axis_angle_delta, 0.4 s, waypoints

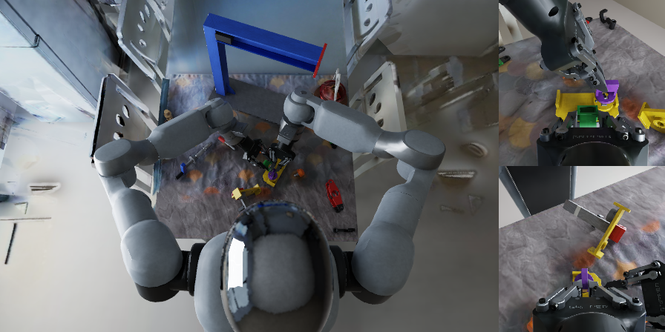R 344 -45 74, -44 23 -87, 47 88 0, 10. L 381 -31 39, -34 -62 -71, -87 49 -1, 33. Camera -8 28 1217, 31 1 -95, 2 -100 -1

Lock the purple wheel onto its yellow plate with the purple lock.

right position: 0.0 -0.1 -0.4; rotation: 0.31 0.90 0.29 0.1; gripper: 0.0
left position: 0.0 0.0 0.0; gripper: 0.0
